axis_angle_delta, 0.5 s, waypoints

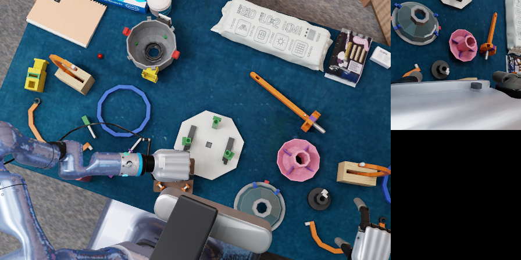R 308 -385 234, 39 51 -76, 89 2 46, 99, tips -22 47 137, -29 165 135, -29 84 76, -47 87 73, -63 88 64. L 276 65 88, -28 -8 -96, 28 -96 -1, 31, tips 32 82 134, 38 132 132, 36 85 76, 53 87 71, 71 91 66. Camera 214 -22 1363, 16 6 -99, 35 -94 0

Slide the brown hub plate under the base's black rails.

left position: 3.4 -6.4 -1.9; rotation: -0.01 -0.16 -0.99 13.9; gripper: 0.0; index: 0.0 -0.1 0.0
